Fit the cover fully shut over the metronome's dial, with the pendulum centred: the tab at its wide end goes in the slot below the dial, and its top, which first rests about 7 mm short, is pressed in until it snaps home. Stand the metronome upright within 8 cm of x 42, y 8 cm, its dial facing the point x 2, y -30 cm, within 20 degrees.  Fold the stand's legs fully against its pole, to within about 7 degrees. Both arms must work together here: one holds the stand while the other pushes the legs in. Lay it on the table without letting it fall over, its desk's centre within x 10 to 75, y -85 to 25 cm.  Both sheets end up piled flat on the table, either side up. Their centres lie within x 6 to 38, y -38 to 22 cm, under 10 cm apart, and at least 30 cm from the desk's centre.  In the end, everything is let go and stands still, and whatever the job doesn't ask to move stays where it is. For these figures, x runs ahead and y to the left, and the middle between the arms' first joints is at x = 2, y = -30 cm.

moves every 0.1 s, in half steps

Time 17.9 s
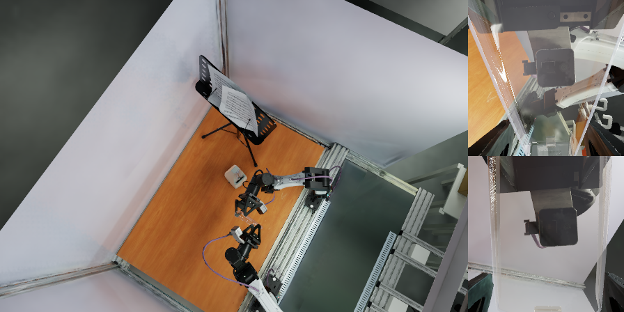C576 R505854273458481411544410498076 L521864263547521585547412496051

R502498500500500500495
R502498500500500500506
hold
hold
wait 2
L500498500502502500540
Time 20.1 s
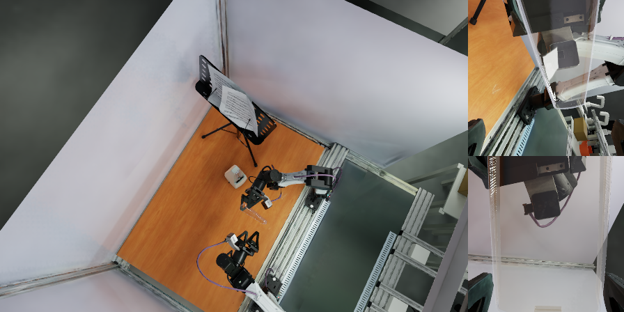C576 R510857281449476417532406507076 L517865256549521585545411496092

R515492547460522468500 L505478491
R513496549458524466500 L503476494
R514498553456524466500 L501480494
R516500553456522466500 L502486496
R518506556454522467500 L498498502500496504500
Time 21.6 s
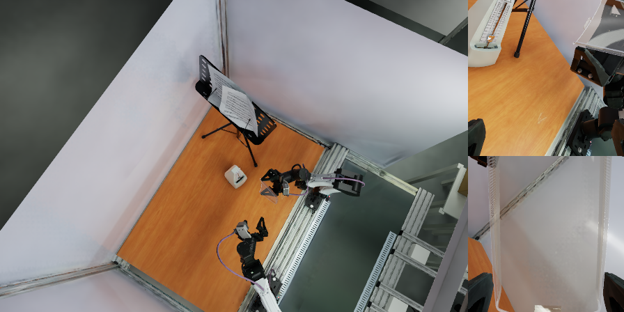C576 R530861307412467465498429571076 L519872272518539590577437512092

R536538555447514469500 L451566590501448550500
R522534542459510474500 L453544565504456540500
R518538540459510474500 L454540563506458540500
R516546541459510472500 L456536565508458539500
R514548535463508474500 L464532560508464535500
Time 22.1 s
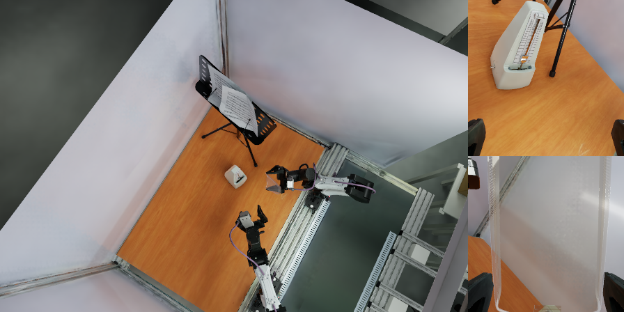C576 R536863314407471479497447585076 L516882284493543590586456528092

R518546536461510474500 L473538565506464536500
R518548536459510470500 L467528568506460538500
R515548533463508472500 L470514561509464533500
R518550534461510472500 L473506571508462533500
R516562537456510468500 L468494576510458535500
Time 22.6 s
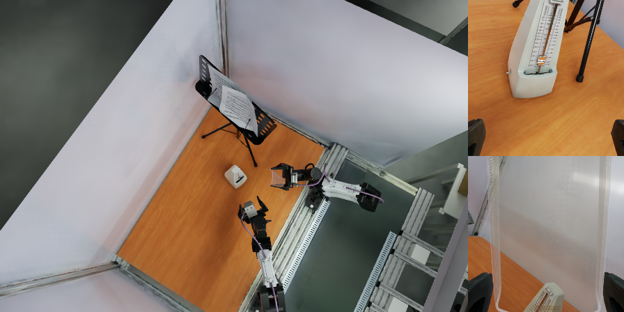C576 R541864319404476490499463593076 L515893295474546585588474541092

R511564533460508468500 L471486569511462531500
R516562535459508470500 L475498567505462530500
R515556531461508472500 L474502557501460526500
R515554529461506472500 L476498561501460526500
R508544515469502477500 L482500538500468520500
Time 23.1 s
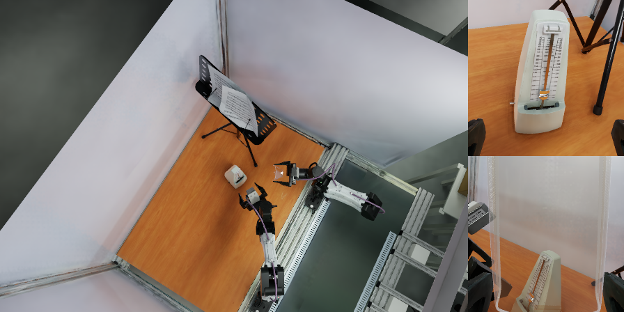C576 R546870326401487502505481598076 L513894310455540580584487553092

R505536512474498481500 L484510522498470516500
R505526508476498486500 L483514514495472515500
R507512509481498490500 L486512522495474515500
R507502505485498493500 L492516519495476513500
R504500504487496495500 L495516513495478511500
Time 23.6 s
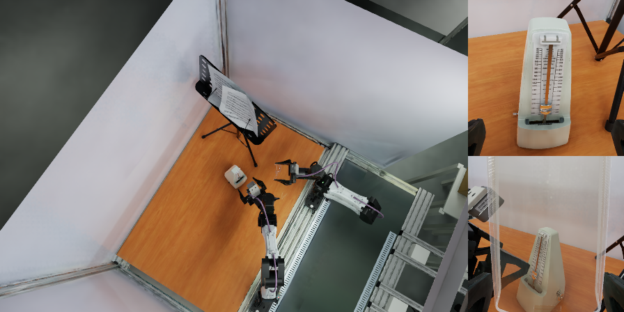C576 R548876328400497507507493599076 L511895316446540574579494561092

R504494502490496497500 L495514509497480510500
R502492502490496497500 L495514509497480510500
R502488502490496497500 L495514509497482510500
R502488500492496499500 L497514508497482510500
R502488500494496501500 L498512502499484508500
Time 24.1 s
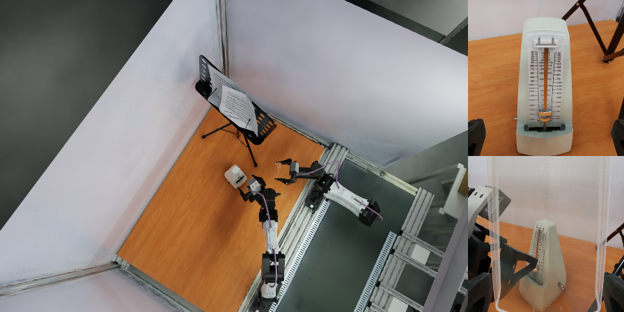C576 R549878330400501508508498600076 L511896319441539570576498565092

R500486496496496502500 L498510496499486506500
R498484496498494502500 L499508494501488506500
R498484496498494504500 L499506494501488506500
R498482496500494504500 L499506494503488506500
R498484498 L500506496503488506500
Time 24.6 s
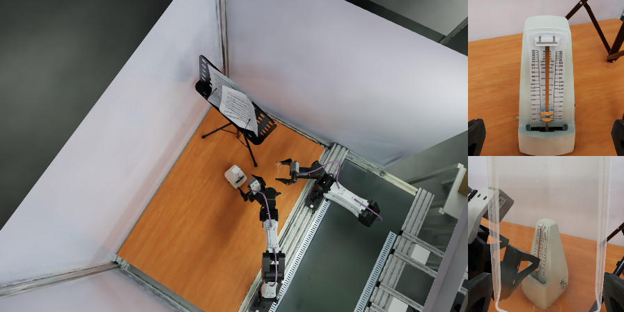C576 R549878329400501507507500600076 L511897319439540569575500566092

R498486498 L500506496502490504500
R498490498 L498500498504492502500
R498492500 L494494499506494501500
R500496500 L494490501506496499500
L498492502
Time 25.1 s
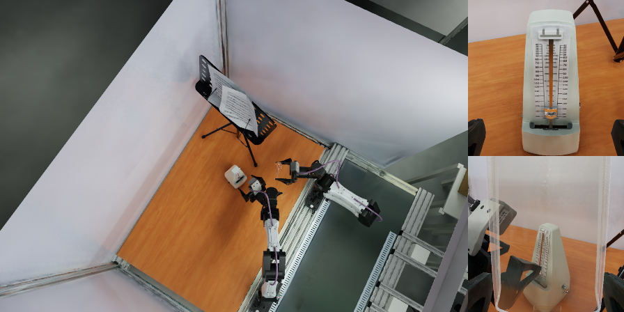C576 R548876329400500506506499600076 L511898318435538566572502569092

L500496502
hold
hold
hold
hold
L482502522
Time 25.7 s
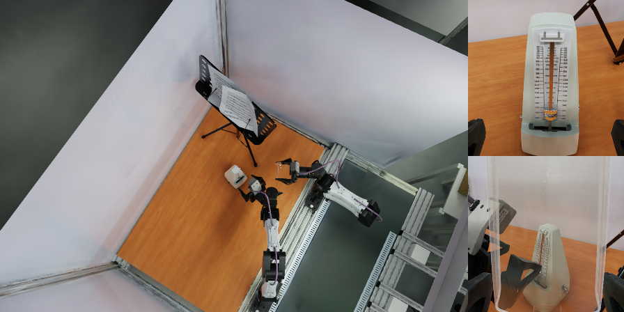C576 R548876329400499506506499600076 L511897318435538566572501569092

L466504542500504500500
L452514557
L447528552496506500500
L455530535492504501500
L467526530492506501500
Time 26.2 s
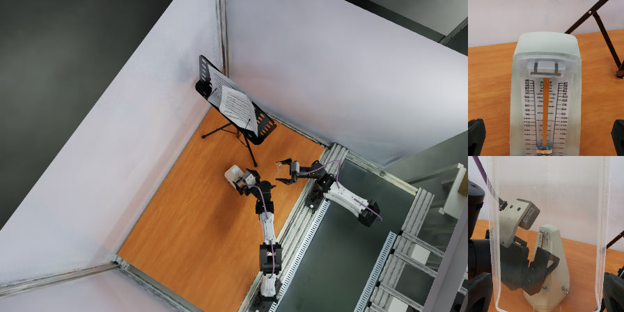C576 R549876329400499506506499600076 L504899327435536567571498570092

L477518529494506501500
L479518526494506501500
L476524519492506501500
L477528512490506501500
L479526510490506503500
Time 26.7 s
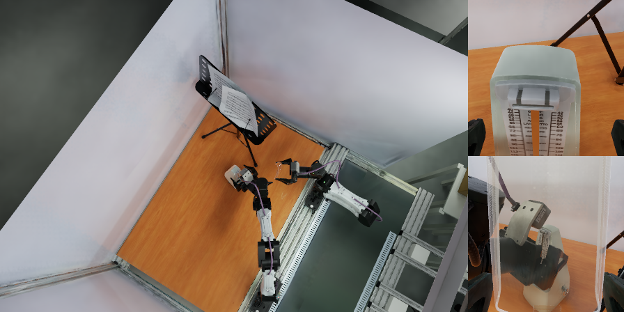C576 R549876329400499506506499600076 L501900332436536568572497569092

L481522512490504503500
L481520512492504503500
L481520512492504501500
L483520506492504501500
L486518501492504501500
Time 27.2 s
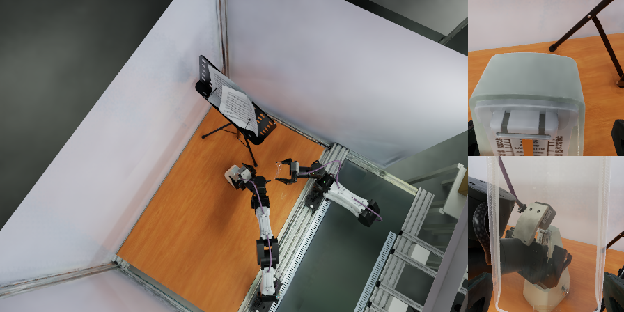C576 R549876329400499506506499600076 L499901335436535568572497569092

L490518497490504501500
L492516497490504501500
L492516497490504501500
L492516497490504501500
L492516497492504501500
